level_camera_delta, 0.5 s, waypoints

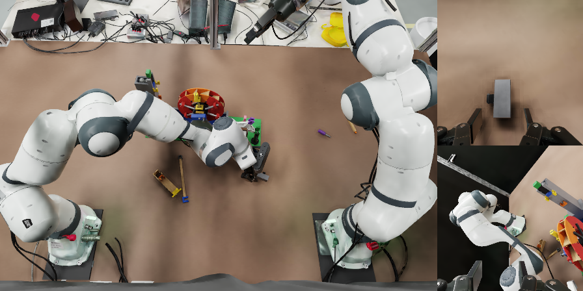R 111 612 697, -73 37 -57, 1 84 54, 48. L 188 1073 398, 45 87 -20, -40 0 -92, 57. Camera 1092, 2 90 45, 100 -2 0

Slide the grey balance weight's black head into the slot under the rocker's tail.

R500499500499499501499 L500500500500500500456
